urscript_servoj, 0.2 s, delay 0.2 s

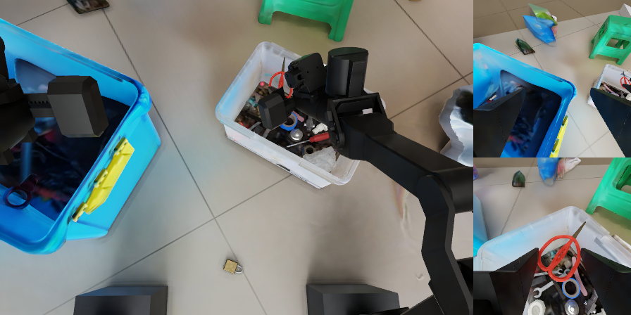R joints 8 113 60 13 -21 -10, 481 -99 194, 67 45 -60, 51 -86 -8, 50. L joints 1 69 74 -44 0 1, 350 235 426, 77 1 -64, 1 -100 0, 86. Camera 155 -2 761, 28 0 -96, -1 -100 0
servoj([0.1385, 1.9671, 1.0465, 0.2283, -0.3578, -0.1785]) # right
rq_move(107) # right
servoj([0.0163, 1.2048, 1.2855, -0.7753, 0.0073, 0.0095]) # left
rq_move(0) # left

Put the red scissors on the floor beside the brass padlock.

servoj([0.1122, 1.8538, 0.9705, 0.2343, -0.4212, -0.2011]) # right
rq_move(228) # right
